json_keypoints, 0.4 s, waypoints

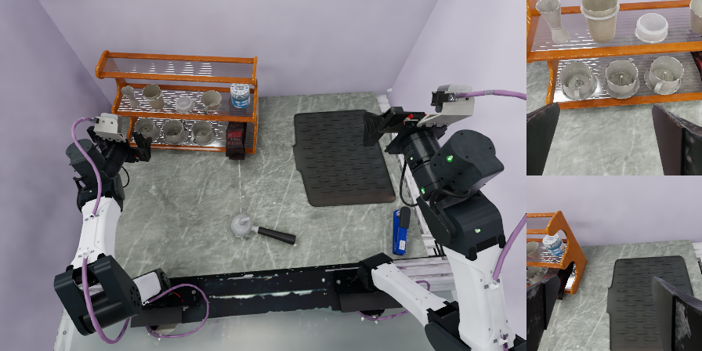R 257 -260 487, 100 6 -3, 5 -98 -17, 87. L 411 358 248, 96 -19 -18, -20 -98 -3, 87. Camera -100 17 957, 45 -3 -89, -7 -100 0
{"right": {"points": [137.7, -267.0, 490.9, 254.6, -206.9, 495.8, 260.3, -312.7, 477.7]}, "left": {"points": [295.0, 381.0, 270.0, 400.2, 306.2, 246.4, 421.2, 410.8, 249.5]}}

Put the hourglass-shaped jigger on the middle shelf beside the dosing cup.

{"right": {"points": [138.3, -267.1, 490.7, 254.8, -206.4, 495.0, 261.0, -312.3, 477.6]}, "left": {"points": [291.3, 375.8, 258.4, 393.5, 297.0, 233.4, 418.0, 401.4, 234.3]}}
